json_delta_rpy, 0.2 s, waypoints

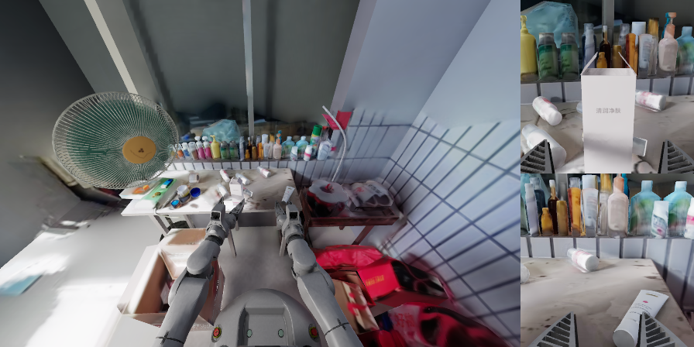R 568 -92 77, 96 5 -26, 5 -100 0, 56. L 558 161 108, 97 -13 -21, -13 -99 0, 98. Base. Camera 54 25 678, 78 0 -62, 0 -100 0

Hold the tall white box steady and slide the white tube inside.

{"right": {"position": {"x": 2.7, "y": -6.5, "z": -10.7}, "rotation": {"roll": -0.3, "pitch": 0.2, "yaw": -5.1}, "grip": 0.42}, "left": {"position": {"x": 7.7, "y": -2.4, "z": -8.0}, "rotation": {"roll": 0.1, "pitch": 0.2, "yaw": 0.8}, "grip": 0.62}}
